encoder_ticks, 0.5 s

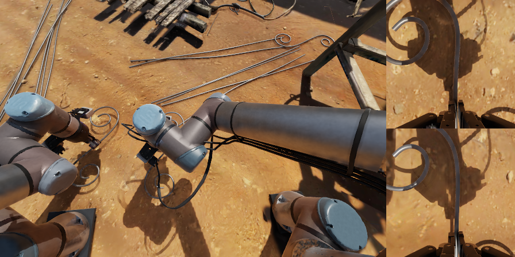R joints 137 -69 110 -132 -90 89, 281 68 48, 1 -1 -100, 66 75 0, 7. L joints 58 -92 146 -144 -89 13, 340 371 37, 1 1 -100, 70 71 2, 7. Camera 117 -8 673, 38 -7 -92, -8 -100 4
3604,1268,3301,550,1020,3061,7,2711,998,3710,413,1037,2198,7

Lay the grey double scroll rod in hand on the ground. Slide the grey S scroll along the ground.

3605,1292,3307,518,1020,3062,0,2715,1040,3719,366,1035,2206,0
